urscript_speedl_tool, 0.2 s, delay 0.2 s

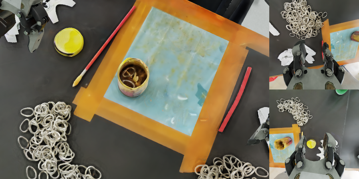R -189 502 225, -23 83 -50, -89 3 45, 60. L 256 516 30, -27 92 -28, -82 -7 57, 53. Camera 643, 4 96 26, 100 -4 0

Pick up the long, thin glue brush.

speedl(in_tool([-0.042, -0.023, 0.038, -0.01, -0.34, 0.10]), a=5) # right
rq_move(168) # right
speedl(in_tool([-0.088, 0.096, 0.025, 0.06, -0.58, -0.19]), a=5) # left
rq_move(187) # left
